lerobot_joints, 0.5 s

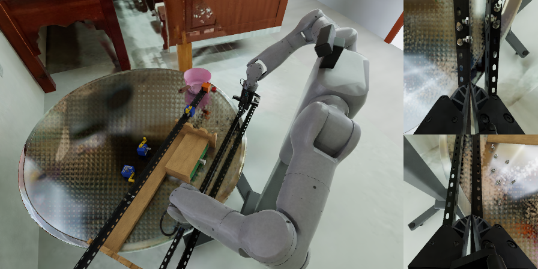R joints -28 -18 -19 -95 23 0 35, 293 -238 16, 4 47 -88, 100 1 5, 2. L joints 72 -12 -36 -93 7 12 -52, 290 420 16, 5 -1 -100, -100 0 -5, 2. Camera 120 640 940, 26 -56 -78, -91 -42 0
{"right_j1.pos": -27.8, "right_j2.pos": -18.3, "right_j3.pos": -19.5, "right_j4.pos": -95.5, "right_j5.pos": 23.4, "right_j6.pos": 0.0, "right_j7.pos": 35.0, "right_grip.pos": 3, "left_j1.pos": 71.9, "left_j2.pos": -11.6, "left_j3.pos": -36.0, "left_j4.pos": -93.2, "left_j5.pos": 6.8, "left_j6.pos": 11.9, "left_j7.pos": -52.3, "left_grip.pos": 2}

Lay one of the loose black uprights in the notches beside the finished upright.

{"right_j1.pos": -25.4, "right_j2.pos": -15.1, "right_j3.pos": -18.7, "right_j4.pos": -99.6, "right_j5.pos": 23.4, "right_j6.pos": 1.8, "right_j7.pos": 37.3, "right_grip.pos": 0, "left_j1.pos": 71.2, "left_j2.pos": -8.1, "left_j3.pos": -36.8, "left_j4.pos": -96.8, "left_j5.pos": 4.9, "left_j6.pos": 12.7, "left_j7.pos": -53.5, "left_grip.pos": 0}
